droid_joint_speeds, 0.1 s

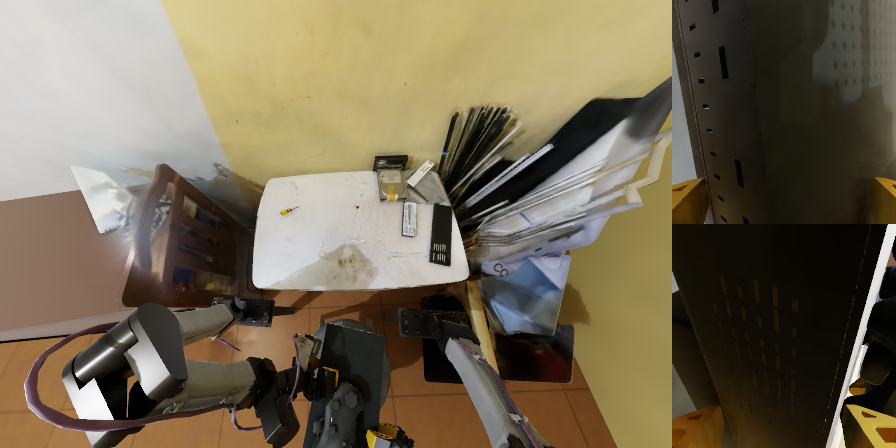R joints 170 126 66 -52 60 21, -264 -120 200, 33 83 -46, 11 45 89, 51. L joints -132 97 27 14 -37 -116, -134 18 193, 14 -73 -67, -14 -68 72, 72. Camera 27 -24 874, 41 5 -91, 6 -100 -3

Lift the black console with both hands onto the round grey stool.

[0.01, 0.18, -0.12, 0.35, 0.02, -0.06, 0.49, -0.01, 0.41, -0.07, 0.55, -0.05, -0.03, 0.27]
